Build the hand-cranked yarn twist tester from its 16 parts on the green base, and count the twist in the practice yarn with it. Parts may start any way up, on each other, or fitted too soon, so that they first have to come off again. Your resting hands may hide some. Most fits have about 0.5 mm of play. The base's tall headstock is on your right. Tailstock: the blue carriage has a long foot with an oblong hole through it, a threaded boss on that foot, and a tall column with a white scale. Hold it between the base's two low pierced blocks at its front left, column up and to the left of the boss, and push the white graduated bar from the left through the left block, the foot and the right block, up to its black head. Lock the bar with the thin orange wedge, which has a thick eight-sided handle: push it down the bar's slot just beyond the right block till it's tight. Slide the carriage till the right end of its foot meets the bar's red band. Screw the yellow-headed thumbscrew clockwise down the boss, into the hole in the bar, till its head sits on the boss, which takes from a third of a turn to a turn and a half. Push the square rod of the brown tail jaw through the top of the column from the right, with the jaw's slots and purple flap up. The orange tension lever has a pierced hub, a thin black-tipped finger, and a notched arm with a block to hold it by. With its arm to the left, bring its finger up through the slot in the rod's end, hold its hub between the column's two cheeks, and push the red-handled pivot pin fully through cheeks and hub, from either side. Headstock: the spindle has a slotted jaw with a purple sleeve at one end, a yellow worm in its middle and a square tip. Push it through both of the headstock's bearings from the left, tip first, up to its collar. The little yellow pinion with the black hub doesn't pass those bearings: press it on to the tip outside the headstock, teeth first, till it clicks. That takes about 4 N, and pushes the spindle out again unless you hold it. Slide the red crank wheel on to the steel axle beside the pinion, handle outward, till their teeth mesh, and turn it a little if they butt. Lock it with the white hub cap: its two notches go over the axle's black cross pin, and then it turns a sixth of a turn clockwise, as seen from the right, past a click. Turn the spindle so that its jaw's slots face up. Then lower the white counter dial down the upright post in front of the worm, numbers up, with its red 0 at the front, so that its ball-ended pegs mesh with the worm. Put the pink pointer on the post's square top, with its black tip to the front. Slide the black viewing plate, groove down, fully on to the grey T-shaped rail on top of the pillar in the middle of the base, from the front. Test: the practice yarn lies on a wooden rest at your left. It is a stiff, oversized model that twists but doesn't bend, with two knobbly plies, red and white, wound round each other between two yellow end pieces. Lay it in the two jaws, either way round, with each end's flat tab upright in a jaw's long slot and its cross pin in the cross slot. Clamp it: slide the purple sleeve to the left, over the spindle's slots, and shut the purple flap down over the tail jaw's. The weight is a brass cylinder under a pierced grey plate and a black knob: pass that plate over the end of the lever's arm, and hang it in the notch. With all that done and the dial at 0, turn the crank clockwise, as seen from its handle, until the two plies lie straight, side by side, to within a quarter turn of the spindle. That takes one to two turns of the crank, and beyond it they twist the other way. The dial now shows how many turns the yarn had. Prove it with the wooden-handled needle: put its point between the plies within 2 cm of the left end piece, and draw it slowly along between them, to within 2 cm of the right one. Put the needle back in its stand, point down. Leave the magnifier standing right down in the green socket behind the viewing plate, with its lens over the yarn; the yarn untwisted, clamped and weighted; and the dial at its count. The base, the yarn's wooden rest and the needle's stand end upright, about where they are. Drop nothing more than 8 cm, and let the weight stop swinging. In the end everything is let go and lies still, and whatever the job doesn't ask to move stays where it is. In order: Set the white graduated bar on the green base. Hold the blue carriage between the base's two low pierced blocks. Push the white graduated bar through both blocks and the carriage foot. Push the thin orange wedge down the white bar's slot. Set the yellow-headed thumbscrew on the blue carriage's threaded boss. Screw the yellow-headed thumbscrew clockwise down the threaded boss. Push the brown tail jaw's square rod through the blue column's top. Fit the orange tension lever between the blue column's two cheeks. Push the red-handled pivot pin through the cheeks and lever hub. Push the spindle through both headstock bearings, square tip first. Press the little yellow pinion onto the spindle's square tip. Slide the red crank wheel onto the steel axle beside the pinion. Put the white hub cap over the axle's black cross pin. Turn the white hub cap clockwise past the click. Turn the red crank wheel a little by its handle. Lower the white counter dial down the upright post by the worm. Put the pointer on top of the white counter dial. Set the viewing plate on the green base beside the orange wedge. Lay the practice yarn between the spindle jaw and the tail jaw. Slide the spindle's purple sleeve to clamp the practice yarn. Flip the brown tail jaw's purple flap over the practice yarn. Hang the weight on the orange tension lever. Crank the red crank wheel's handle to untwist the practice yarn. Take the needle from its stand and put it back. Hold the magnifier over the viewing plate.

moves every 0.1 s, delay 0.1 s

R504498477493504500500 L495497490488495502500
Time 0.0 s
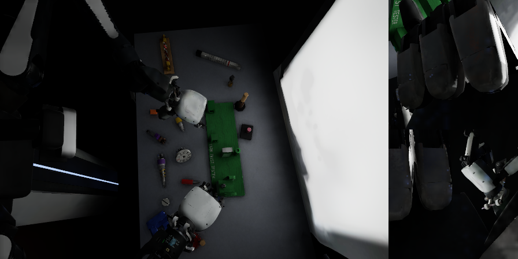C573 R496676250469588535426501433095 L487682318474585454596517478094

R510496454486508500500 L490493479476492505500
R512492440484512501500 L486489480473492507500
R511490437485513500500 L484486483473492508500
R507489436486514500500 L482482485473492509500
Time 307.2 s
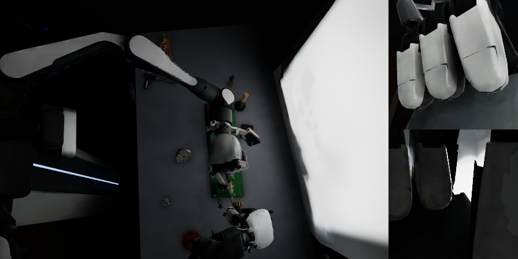C573 R533688245487575565401484499018 L527680270483583446485444418090

R483500517506496490490 L500500493
R482504512503496496490 L500500493
R483506510502497503490 L500500492
R486505510501496510490 L500500492
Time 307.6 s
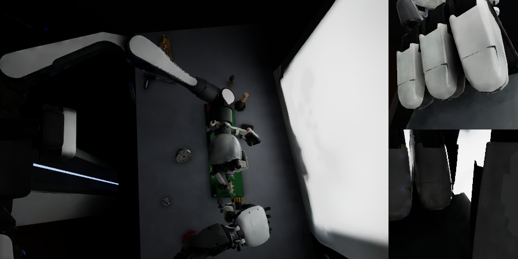C573 R533685248498573569400499498018 L527680270483583446485444418090

R485504513501496516490 L500500493
R487502516502494518490 L500500493
R488501520503494517490 L500500493
R490500525505494510490 L501501493
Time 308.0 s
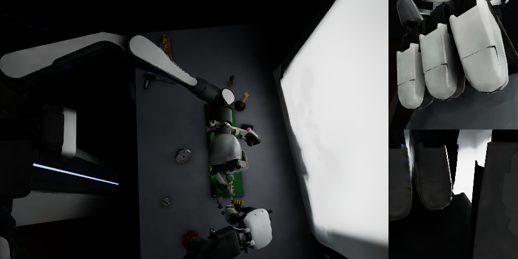C573 R532686246486573566402481501018 L527680270483583446485444419090

R491499527505495505490 L501501493
R490500526506496497490 L501500493
R491500525506496490490 L501500493
R488504516503495488490 L501500493
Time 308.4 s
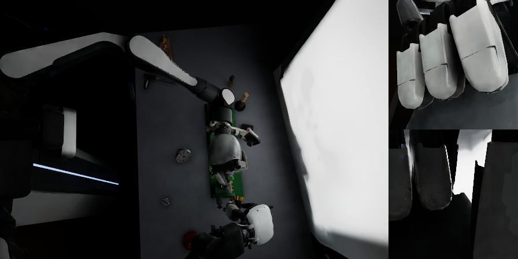C573 R533685249486573567401483498018 L527680270482583446485444419090

R487505514504496490490 L501500493
R486506513503497497490 L501500493
R486508511501497502490 L501500493
R488508511501496510490 L501500493
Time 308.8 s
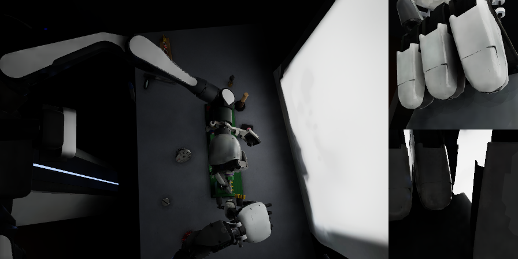C573 R533684250498573569400499498018 L527680270482583446485444418090

R488509511501496516490 L501500493
R488506516502494511490 L501500494
R488504519503494504490 L501500494
R487505518503496503490 L501500494
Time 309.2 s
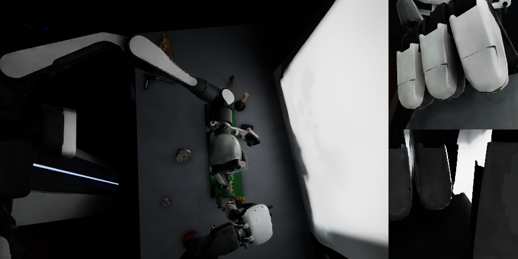C573 R533685249490573567401488498017 L527680270482583446485444418090

R487505517503496503490 L501500494
R487505517503496503490 L501500494
R487505517503496503490 L501500494
R500500500500500500490 L501500493
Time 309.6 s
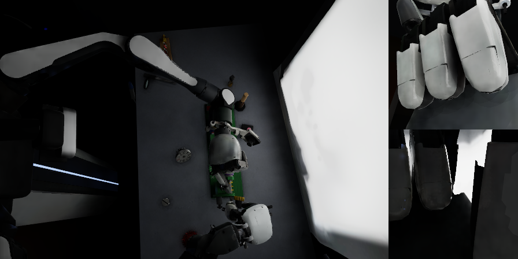C573 R533685249490573567401488498017 L527680270482583446485444418090

L501500494
R498501503 L501500493
R498501503 L501500493
R498501502 L501500493
R498501503 L501500493
R498501503 L501500493
R498501503 L501500493
R498501502 L501500493
R499501502 L501500493
R499501502 L501500493
R499501502 L501500493
R499500502 L501500493
R499500502 L501500493
R499501502 L501500493
L501500493
L501500493
R497501501 L501500493
R496501501501498501490 L501500493
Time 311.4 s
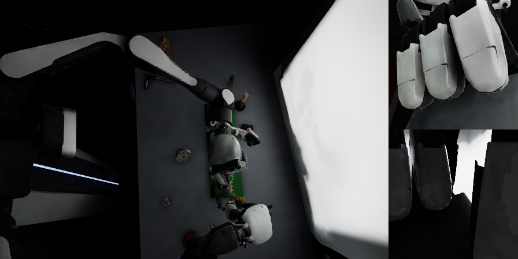C573 R533685249490573567401488499017 L527680270482583446485444418090

R494502501501498502490 L501500493
R493502501502498502490 L501500493
R500500500500500500490 L501500493
L501500494
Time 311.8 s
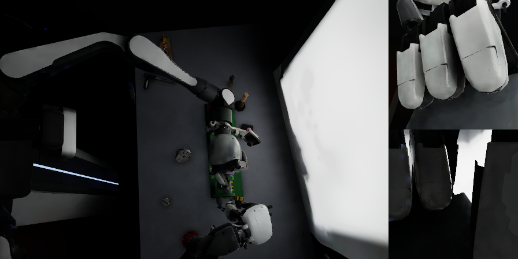C573 R533685249489573568401488498017 L527680270482583447485444418090

L501500494
L501500494
L501500494
L501500494
R499500501 L501500494
L501500494
L501500494
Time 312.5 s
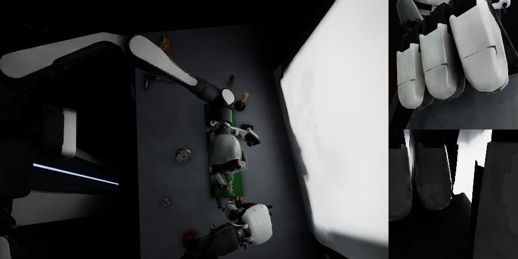C573 R532685249489573568401488498017 L527680270482583446485444418090

L501500494
R499500502 L501500494
R499500502 L501500495
R499500503 L501500495
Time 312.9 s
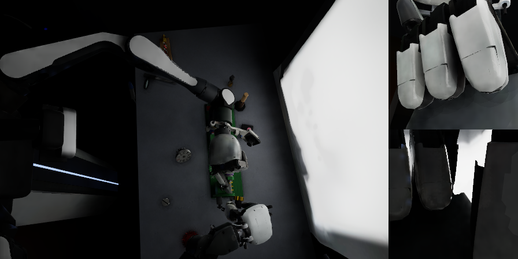C573 R532685249490573567401488498017 L527680270482583446485444418090

R499500503 L501500495
R499500503 L501500495
R499500503 L501500494
R499500503 L501500494
R499500503 L501500494
R498499503 L501500494
R498499503 L501500494
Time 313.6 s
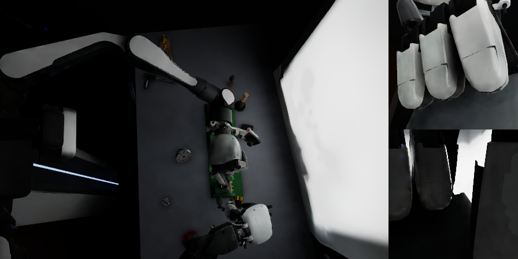C573 R533685249490573567401488498017 L527680270482583446485444419090

R498500503 L501500494
R499500503 L501500494
R499500503 L501500494
R499500503 L501500494
R500500500 L501500494
L501500494
L501500494
L501500494
L501500493
L501500493
L501500493
L501500493
L501500493
L501500493
L501500493
L501500493
R499499500 L501500493
R499498500 L501500493
R499499500499500507490 L501500493
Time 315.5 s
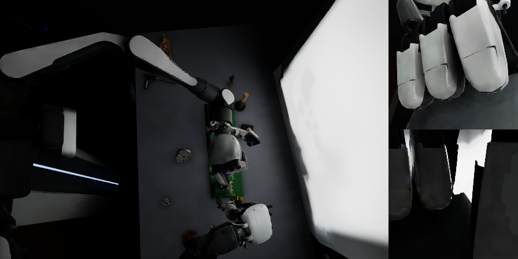C573 R532685249490574567401488498017 L527680270483583446485444418090

R499500500499500514490 L501500493
R503499502500500514490 L501500494
R503500504500501513490 L501500494
R502501506501504507490 L502500494
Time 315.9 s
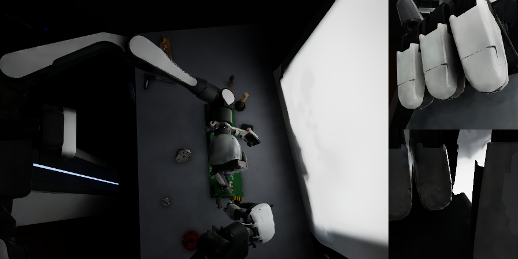C573 R532685249477572566404472498017 L527680270482583447485444418090

R501501504500502503490 L501500494
R500500504 L501500494
R500500503 L501500494
R500500503 L502500494
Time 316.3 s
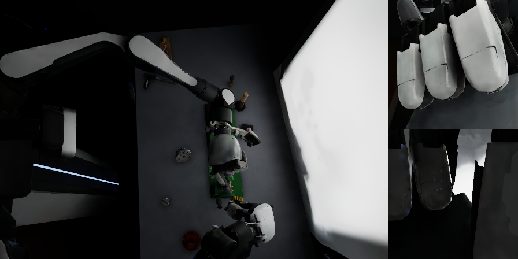C573 R532686249476571566405468500017 L527680270482583446485444419090

R500500500 L502500494
L501500494
L501500494
L501500494
L502500494
L502500494
L501500494
L501500494
L502500494
L501500494
L501500495
L501500494
R500499496 L501500497
R501499492 L501499500
R501499490 L501499502
R501498488 L501499504
R501498486 L501498505
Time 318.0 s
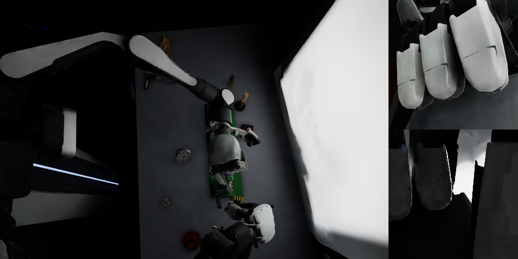C573 R532686249476570567405469499017 L527680270483583446485444419090

R501499483 L501498505
R500500482497503500490 L501499504
R500500484497503500490 L500499503
R500500485497503501490 L500499504
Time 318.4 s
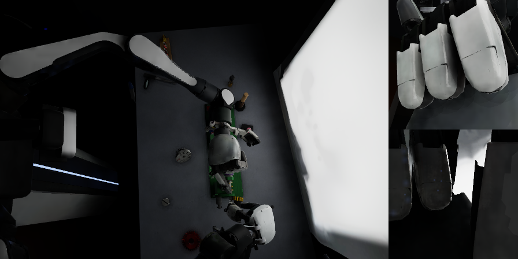C573 R532685248477569568405470498017 L527680270483583446485444419090

R500501486497502501490 L500499504
R502501486496502500490 L501499503
R503502485496502500490 L500500502
R503502484496502500490
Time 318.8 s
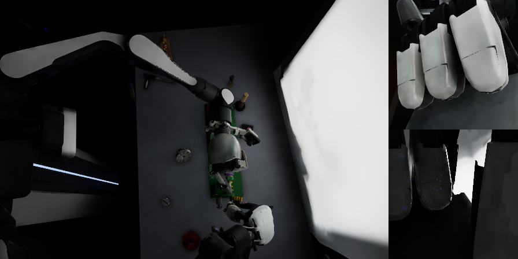C573 R531684249476568569405469498017 L527679270483582446485444419090

R503501486497502500490
R502501489497502500490
R502501492
R501501495
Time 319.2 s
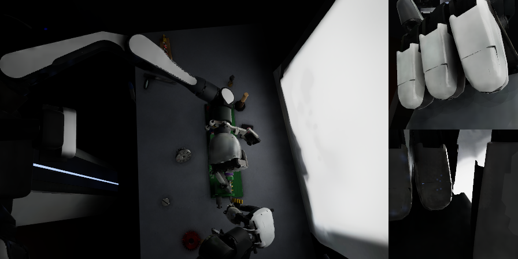C573 R531684247477569569405469500017 L527679271483582446485444419090

R501501497
R500501498
R500501498
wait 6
R500501494500499498490 L500487506
R501501488501498497490 L500475512
R499502486502499496490 L511483509504489507500
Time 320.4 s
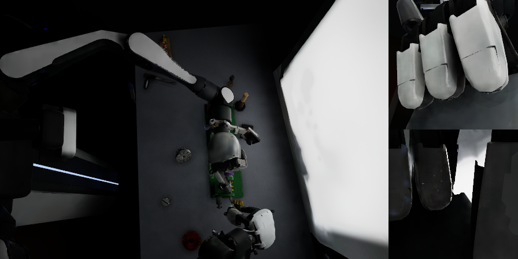C573 R532685244478571567404470499017 L526677272482583446485444419090

R499498492505499495490 L522499504509479514500
R495496500506497494490 L521511503512474517500
R492496505507497494490 L514512503512475517500
R488499506507496495490 L506511507510475518500
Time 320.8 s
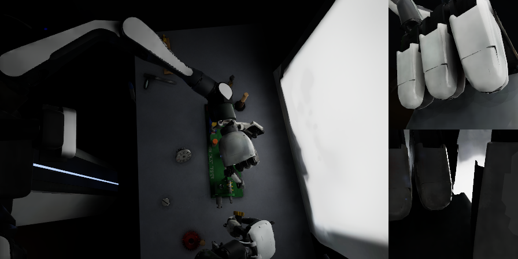C573 R532687237483574565402479499017 L533677274480585451518454413090

R487500505507496495490 L504508513510473517500
R488500505505497499490 L497508518510472518500
R489500505503498503490 L492507520510473517500
R494497508504498502490 L485505523509473516500
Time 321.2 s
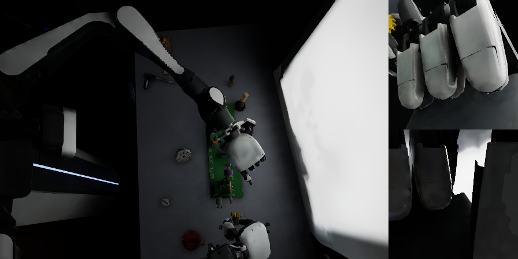C573 R530687236487574566401486496017 L534681279476585454559475423090

R496496510505498502490 L481504527510472515500
R496497511505499502490 L473502530510471515500
R497496511505499502490 L469500532510471514500
R498497507503499501490 L479499520506483508500
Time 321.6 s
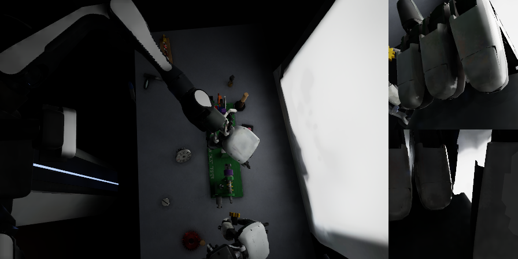C573 R529687237486572567401485495017 L526683289475586455587500451090

R498498505 L492499508503495503500
R499499503
R499499502
R500500501
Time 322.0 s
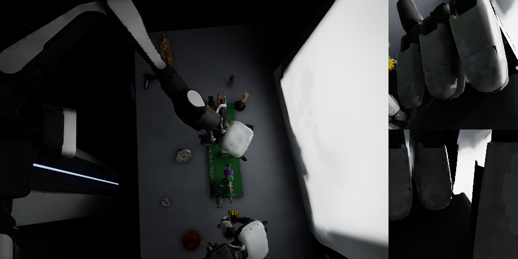C573 R529687238485571569401484494017 L522682293474586455591506459090

hold
R500500500501498500490
R500500499502496499490
R499501497501495499490
R500502494500496500490
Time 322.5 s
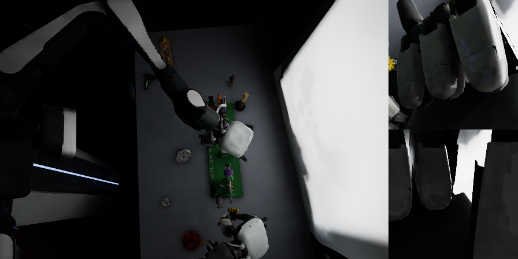C573 R528686240482569570402486489017 L522682293475586455591506459090

R501501493500497501490
R501501494500497501490
R501500495500497502490
R500500496500497502490
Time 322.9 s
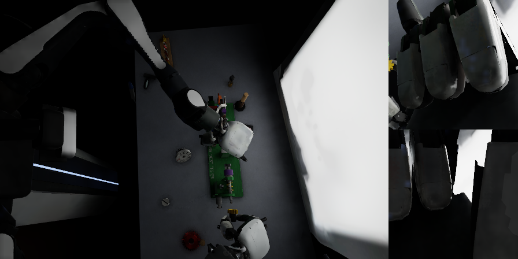C573 R528686239478569569402485484017 L522682293475586455591506459090

R501500498500497502490
R501500499500497503490
R502500499500498503490
R501500500499498503490
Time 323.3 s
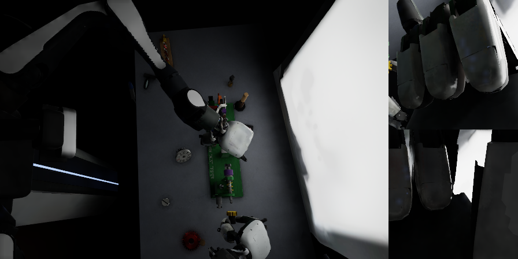C573 R528686237473568568404481480017 L522682293475586455591506460090

R501500501499499504490
R500499503498500504490
R501500503497501504490
R501499504496501504490
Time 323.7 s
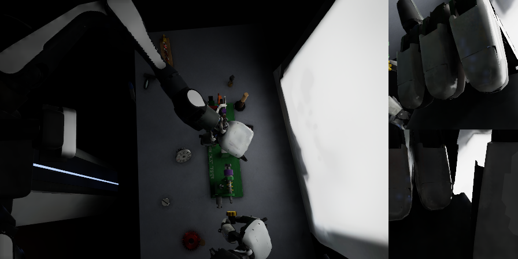C573 R527687237468567567405477478017 L522682293475586455591506460090

R501499505496501503490
R500498507498501502490
R499499506498502502490
R499500505497502502490
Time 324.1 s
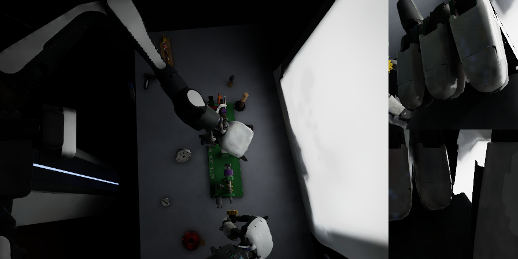C573 R528686238468569565406473482017 L522682293475586455591506460090

R498500505
R499500504
R500500502
hold
